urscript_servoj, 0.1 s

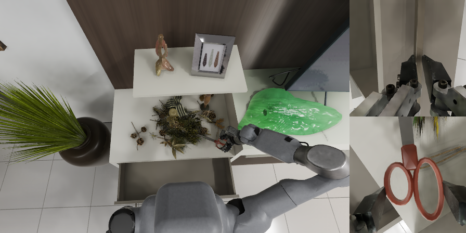R joints 84 40 -148 116 77 -22 -21, 383 -274 85, 11 23 -97, 89 -45 0, 68. L joints 146 -69 -25 -111 80 2 -31, 33 215 -70, 79 -15 -59, -60 -1 -80, 11. Camera 64 25 1258, 40 -1 -91, -3 -100 -1
servoj([1.4628, 0.6899, -2.5750, 2.0173, 1.3479, -0.3811, -0.3727]) # right
rq_move(58) # right
servoj([2.5497, -1.2126, -0.4373, -1.9326, 1.3894, 0.0425, -0.5477]) # left
rq_move(224) # left

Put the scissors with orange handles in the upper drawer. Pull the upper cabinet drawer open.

servoj([1.4572, 0.6901, -2.5923, 2.0656, 1.2671, -0.3410, -0.3721]) # right
rq_move(175) # right
servoj([2.5490, -1.2135, -0.4341, -1.9172, 1.3886, 0.0400, -0.5531]) # left
rq_move(167) # left
